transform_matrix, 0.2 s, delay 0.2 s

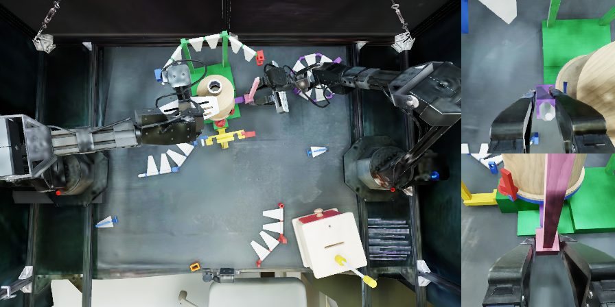R 226 -75 49, -17 86 -48, 98 18 -1, 23. L 189 106 126, 53 11 -84, 20 -98 0, 14. Camera -20 6 857, 9 -2 -100, -1 -100 2
right matrix: -0.082 0.983 -0.166 0.226 0.471 0.185 0.862 -0.075 0.878 -0.007 -0.478 0.049; gripper: 0.023
left matrix: 0.825 0.204 0.527 0.189 0.171 -0.979 0.110 0.106 0.538 0.000 -0.843 0.126; gripper: 0.014

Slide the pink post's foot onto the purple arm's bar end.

right matrix: -0.081 0.984 -0.161 0.227 0.472 0.180 0.863 -0.072 0.878 -0.006 -0.478 0.049; gripper: 0.000
left matrix: 0.825 0.204 0.527 0.189 0.171 -0.979 0.110 0.106 0.538 -0.001 -0.843 0.126
